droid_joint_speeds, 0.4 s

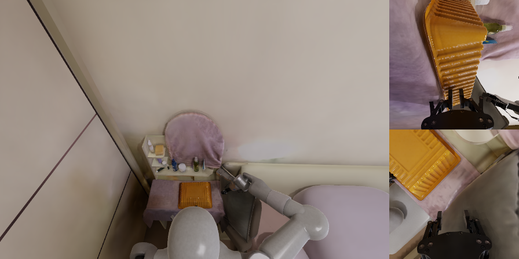R joints 103 54 -122 -102 88 45 7, 452 -181 164, 24 29 -93, 76 -65 0, 43. L joints 18 8 33 -75 -95 -11 -36, 363 27 26, 93 -36 0, 0 0 100, 13. Camera -48 -10 1288, 70 5 -71, 4 -100 -3

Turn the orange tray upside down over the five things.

[0.00, 0.00, 0.00, 0.00, 0.00, 0.00, 0.00, 0.38, 0.01, 0.01, 0.00, -0.01, 0.00, 0.00, 0.00, 0.79]
